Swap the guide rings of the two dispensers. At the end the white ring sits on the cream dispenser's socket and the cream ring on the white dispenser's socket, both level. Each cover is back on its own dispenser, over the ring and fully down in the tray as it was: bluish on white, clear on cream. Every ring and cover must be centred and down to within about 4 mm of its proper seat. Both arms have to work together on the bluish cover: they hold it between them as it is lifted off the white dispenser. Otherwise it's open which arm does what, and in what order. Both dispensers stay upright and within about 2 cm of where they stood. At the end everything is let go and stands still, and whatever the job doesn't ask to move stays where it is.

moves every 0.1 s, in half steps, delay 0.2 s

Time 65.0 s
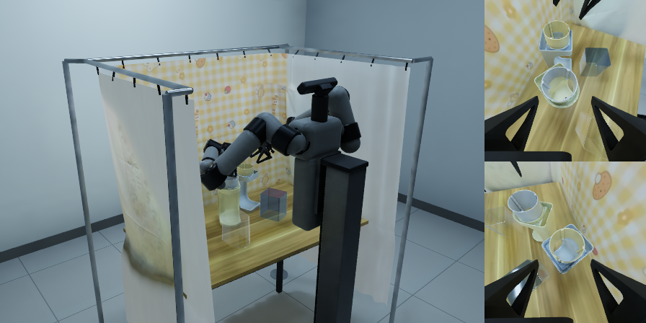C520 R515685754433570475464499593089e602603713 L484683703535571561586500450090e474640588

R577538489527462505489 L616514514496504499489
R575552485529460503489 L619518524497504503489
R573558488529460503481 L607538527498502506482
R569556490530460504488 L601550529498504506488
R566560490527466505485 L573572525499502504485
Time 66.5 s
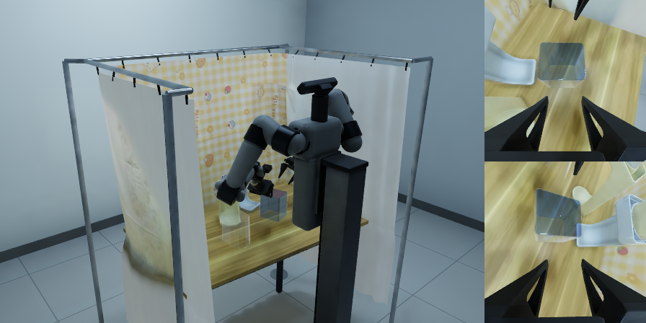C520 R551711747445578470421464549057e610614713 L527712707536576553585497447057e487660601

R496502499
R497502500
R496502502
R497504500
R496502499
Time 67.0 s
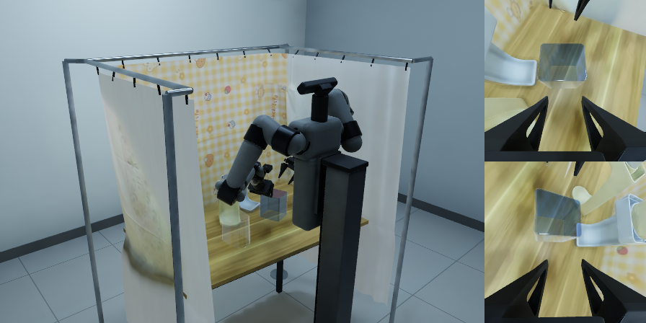C520 R551711747445578470421463549057e609615713 L527712708535576554585499447057e488660601

R496502499
R497504500
R497502500
R496502499
R496502499
R497502500
R496502502
R494502500
R496502499
R496502499
R497504500
R496502502
R497502500
R496502499
R496502499
R494510500 L500508500
R494518500 L500516500
R491538498 L500534500
R491554492500498503500 L503548500500498500500
R484576484 L506566502498496499500
R481588479497496503500 L513576506
R474580465 L517566517
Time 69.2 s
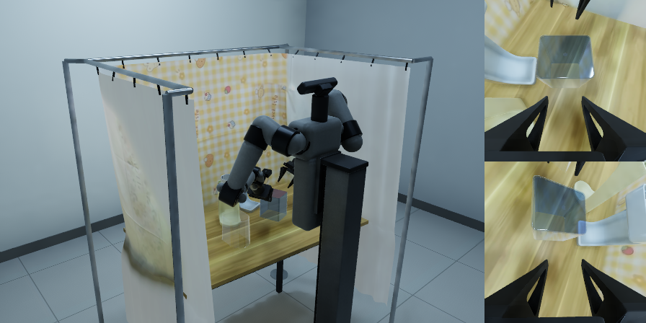C520 R550718747445579471421462548057e606620713 L527720708534576555585500448057e490662602

R470566454 L522552524
R473540457 L522524529
R475520464 L521508525
R481506476 L517498520
R486498488 L513498513e514510509
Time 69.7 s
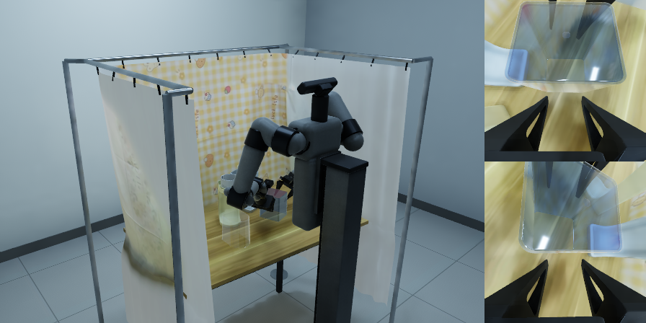C520 R545733739446578468420463547057e600631712 L530733713533576555586500449057e496667607

R490496494 L509496508e510508503
R490496494 L510496503
R486498491 L507498501
R485498493 L506498502
R485498493 L506496502
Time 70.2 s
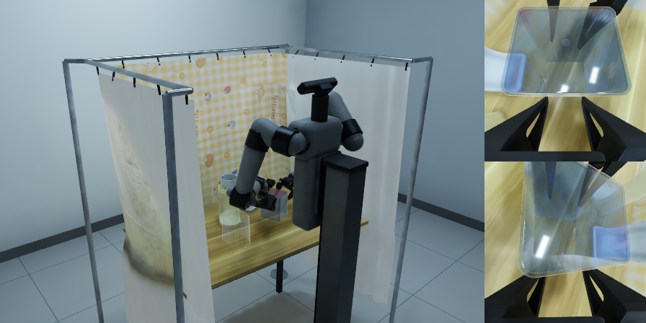C520 R545734738446579470420464547057e601630712 L531733715533576555586500449057e498668609

R486498491 L506496502
R486498491 L507496501
R485498493 L507496501
R485498493 L507496501
R486498491 L506498502
R485498493 L504498501
R485498493 L507496501
R485498493 L507496501
R486498491 L504498501
R486498491 L504498501
R485498493 L507496501
R485498493 L507496501
R486498491 L506498500
R486498491 L504498501
R485498493 L506498500
R486498491 L507496501
R485498493 L504496501
R486498491 L504498501
R485498493 L506498500
R485498493 L507496501
R485498493 L504498501
R485498490 L506498502
R483498489 L509496505
R483498486 L510496506
R484488484 L511486509
R483478483 L511476509
R482460485498498506500 L509458508
R480448486 L509438511
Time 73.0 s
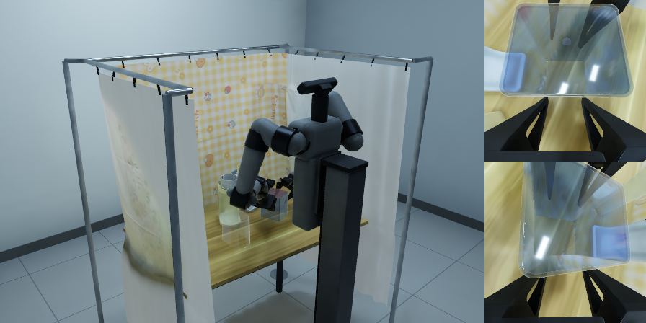C520 R545733738447579471420464548057e603628712 L531734715532578554586500449057e498668609

R482426487 L511412515505500497500
R482412487 L513396516505500497500
R482394487 L513378519507502495500
R479386485 L511368517507502495500
R475380487498496506500 L509364518507502495500
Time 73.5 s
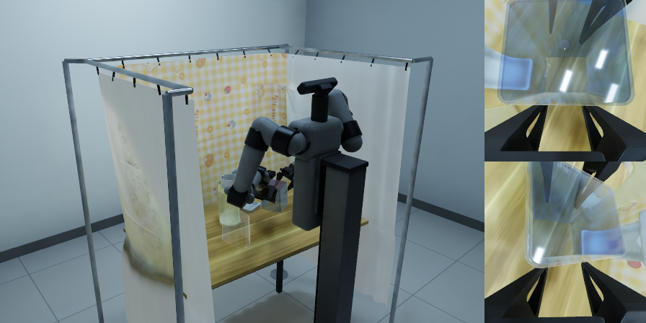C520 R545718738446579472421463548057e609615712 L531720714531579553587499450057e495666609

R473382485496496505500 L507364519508504496500
R468384491497496503500 L501368527508504496500
R463386495497496503500 L497366531508504496500e487472547
R450392500496494505500 L485368540507504495500
R442396507496494505500 L480372543507506495500
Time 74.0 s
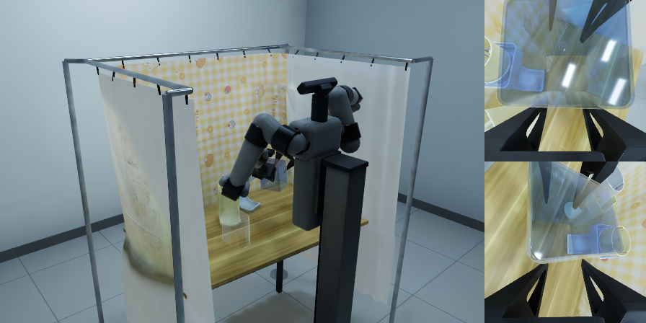C520 R543690740445579473421463549057e617597709 L529693716531579553587499451057e490660614

R427410515497494503500 L466384553508506496500
R420420521497494503500 L460394558508506496500
R415444517496494505500 L459420555507506498500
R420464514496494505500 L462440552507506498500e474430528
R422474513497494503500 L467450548505508497500e478434523
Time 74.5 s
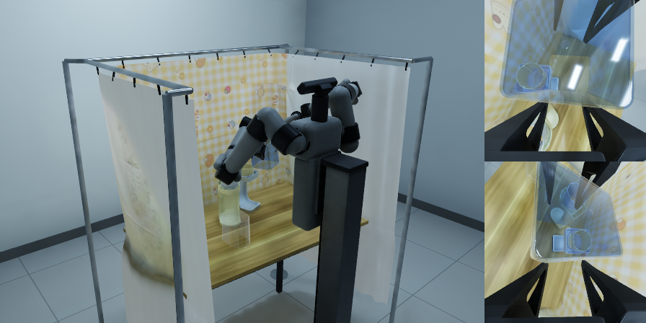C520 R532667749445579473422462550057e614590708 L516671726531578554587499451057e484648624

R416488510495494503500 L461462546504506498500
R414498512495494503500 L460474548504506498500
R421508507495494503500 L467480546504506498500
R441510495495494503500 L487478534505506497500
R454518490496494502500 L501482530507506498500
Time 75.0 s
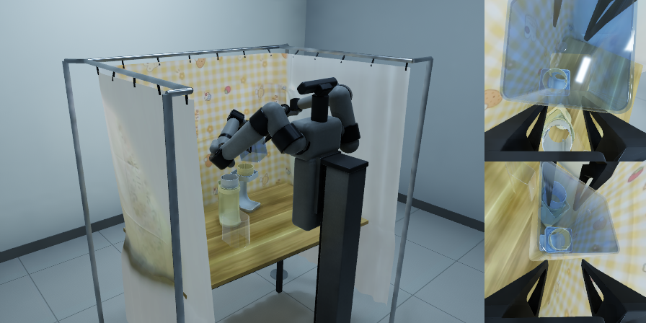C520 R517662759444579474422462550057e602595712 L502667737532578553587499451056e480635629

R461524488496492502500 L507490529507508498500
R459526484496492502500 L508494528505508497500
R461524481496492502500 L511490525505506497500
R464518480497492503500 L516486521505508497500
R465512479497494503500 L522482521505508497500
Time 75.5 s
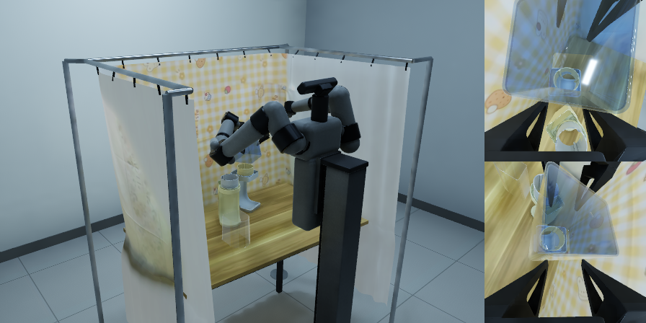C520 R512666763444579473423462551057e594600713 L494670741531578554587499451056e481633631

R470514477497494503500 L524484518505508497500
R471516476497494503500 L527486517507508498500
R472518474497492503500 L528488516507508498500
R473516473497492503500 L528486516507508495500
R473512473496492505500 L530480514507506495500
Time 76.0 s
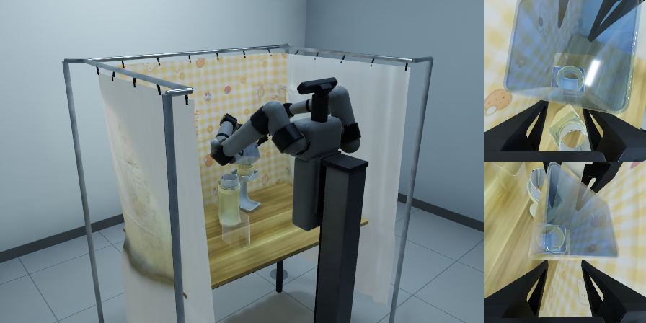C520 R510668764445579474422463551057e591603714 L493673742531579553587499451056e481633632

R473506473496492505500 L530478514507506495500
R473504473497494503500 L530476514507506495500
R472502474497494503500 L530474514507506498500
R471500473496494505500 L530474514507506498500
R471498473496492505500 L530472514507506498500
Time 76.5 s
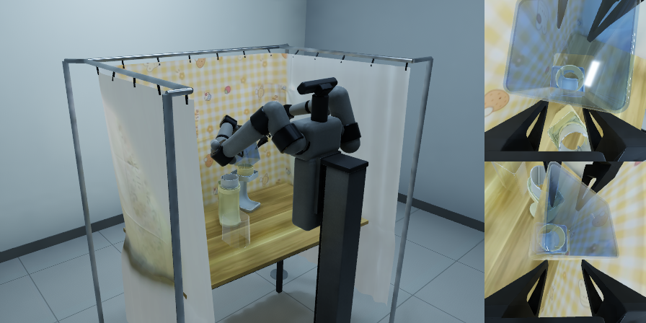C520 R510670764445579474422463551057e590604714 L493675742531579553587499451056e481633632

R473500473496492505500 L530472514508506496500
R472500474496492505500 L530472514508508496500
R473500473497492503500 L530474514507508495500
R472500471497492503500 L530474514505508497500
R471498473499492504500 L530474514505506497500
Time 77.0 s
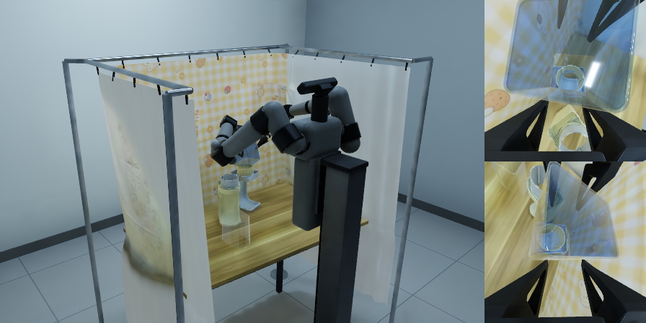C520 R510670764445579473422463551057e590604714 L493674742531579553587499451056e481634632

R471498473498494506500 L530474514505506497500
R472498471497492503500 L530472514507506495500
R472498471497492503500 L530474514507508495500
R471498473496492505500 L530472514508508496500
R471500473498492506500 L531472513508508499500
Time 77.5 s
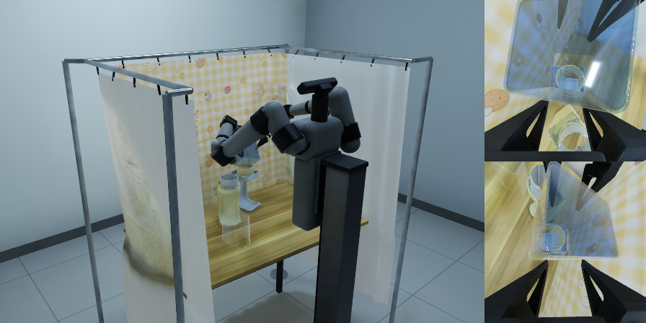C520 R510670764445579474422463551057e590604714 L493675742531579553587499451056e481634632

R472500471501492508500 L531470513510508501500
R470504470501490511500 L531468510510508503500
R472506468503490513500 L534470510512510505500
R472508468503490513500 L534470510512510505500
R472508468503490513500 L535470508512510505500
R472508468503490513500 L535470508513510506500
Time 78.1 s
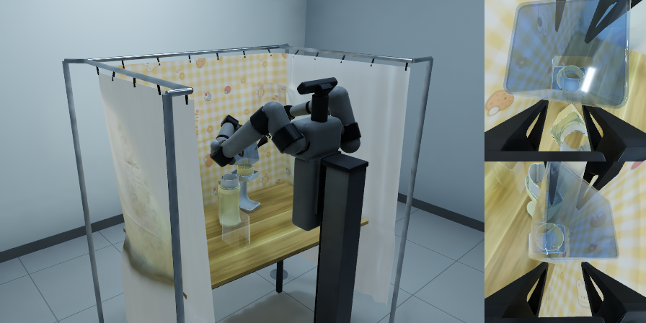C520 R510670764442577476424458549057e591604714 L493673742528579555586504450056e481634631

R470508467501490514500 L532472509513510506500
R470506467500488513500 L529474509510510503500
R471506466499488510500 L528476507510508503500
R471504466499490507500 L528476510509508502500
R472502468498492506500 L529476512507508498500
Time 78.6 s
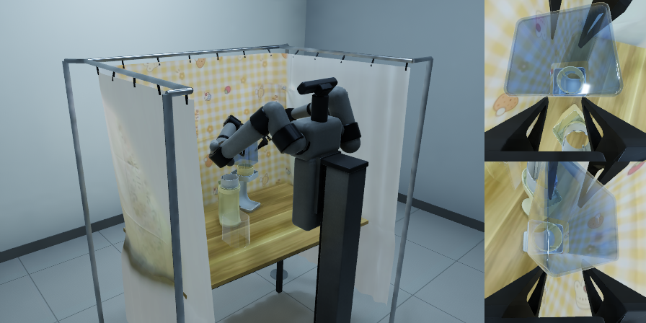C520 R510672764437574478426451545057e592606714 L494672741525578558585512448056e480634629

R474504468497492503500 L531478510505508497500
R473502470497490503500 L531476510505508497500
R473502470497490503500 L529476512505508497500
R474502468497492503500 L529476512505508497500
R474504468497492503500 L531476510505508497500
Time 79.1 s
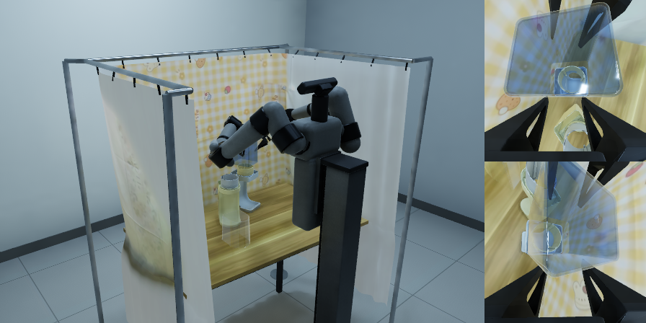C520 R509672764436574478426449545057e592606714 L494672741523578558584514448056e480634628

R474502468497492503500 L531476510505508497500
R473500470497490503500 L531476513505508497500
R473500470497490503500 L529476512505508497500
R472504468499492507500 L529478512508508499500
R473508467502492507500 L531482510510508501500
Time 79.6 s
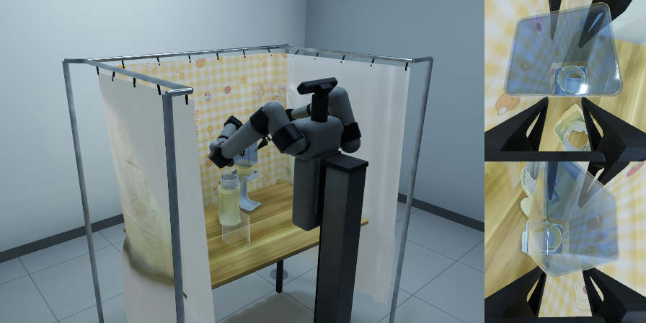C520 R509672764436574478426449545057e592606714 L494672741523578558584514448056e480634628

R474514468500492506500 L531490510510510501500
R474520468499492504500 L532496511510510498500
R472528468498492506500 L532504511508508496500
R472532468496492505500 L531508510505508497500
R470534467496490505500 L529510509505508497500
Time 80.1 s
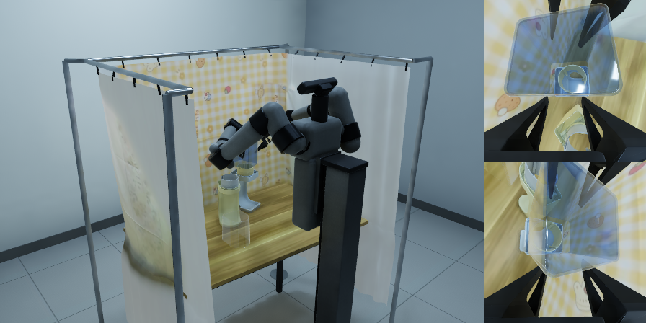C520 R509675764435573480427447544057e592607714 L494675741522577560584517448056e480636627

R469532469496490505500 L529508512505506497500
R469526469496492505500 L529504512505506497500
R473522467497492503500 L529498512505508497500
R473510470499492504500 L531488513507508495500
R472506471498492506500 L531484513507508495500
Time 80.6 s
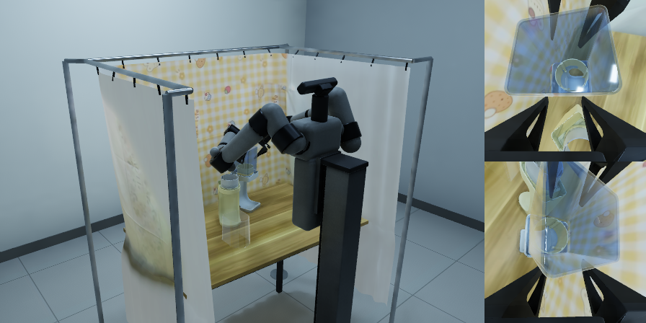C520 R509682764435573479427448544057e589611714 L494682741522577560584517448056e481639626

R472504471496492505500 L531482513507506495500
R473504470496492505500 L530478514505506497500
R473502470497492503500 L530478514505508497500
R473500470497492503500 L531478513505508497500
R472498471496492505500 L531478513505508497500
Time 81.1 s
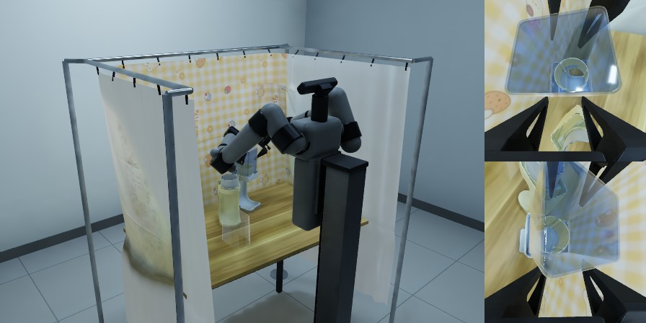C520 R509683764435573480427447544057e589612714 L494683741522577560584517448056e481639626

R472498471498492506500 L531478513505508497500
R473500470497492503500 L531478513507508495500
R473500470497492503500 L531478513507508495500
R472498471497492503500 L531478513505508497500
R473498470496492505500 L531476513505506497500
R472498471498492506500 L531476513505506497500
R472494471500494494500 L529478512507508485500
R475492471503496484500 L528478513511510475500
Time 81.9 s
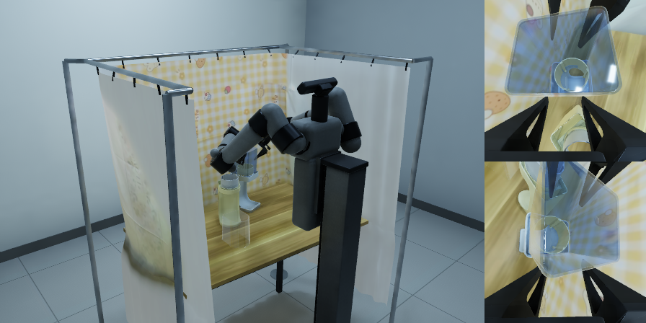C520 R509684764435573480427447544057e589612714 L494683741522577560584517448056e481640626

R472490468502492486500 L528482510511510475500
R469492466500490494500 L528490507508508484500
R470504467497492500500 L528492507506506490500
R470508467496492502500 L529490509504506493500
R466504469497492503500 L525484508504508493500
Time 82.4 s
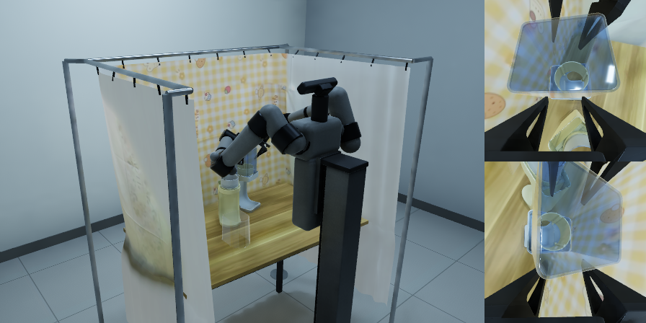C520 R509683764443580483423454544057e589608714 L493684742530572563584511447056e481642624

R464506468497492503500 L519484508504508493500
R460506467497490503500 L518486507504506493500
R456504466496490505500 L515486504502506494500
R463508464494490508500 L519488505501506498500
R470512464493490512500 L526490506500506503500
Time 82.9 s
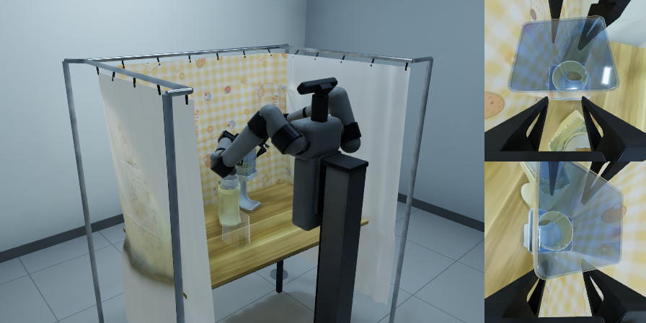C520 R508684765443581484423454544057e588609714 L492684742531571563584510447056e481642624

R473516464493490515500 L530492507499506507500
R475520464494492513500 L530492507501506508500
R477520465494492510500 L532492509502506504500
R477518465495490506500 L533492507500508500500
R480516465496492505500 L536492507501508498500
